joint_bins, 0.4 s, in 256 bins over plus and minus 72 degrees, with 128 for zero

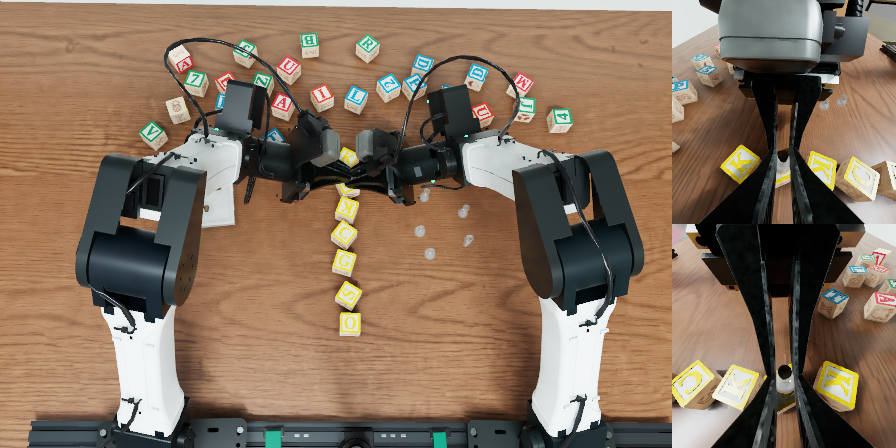R joints 15 128 75 -11 -62 -61, 394 4 46, -3 90 -43, 100 3 -1, 16. L joints -12 125 72 -12 64 59, 394 20 66, 2 -91 -41, -100 -4 4, 14. Camera 20 42 877, 34 -1 -94, 0 -100 2

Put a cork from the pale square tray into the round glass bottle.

128 128 128 128 128 128 35 127 125 127 132 128 127 41
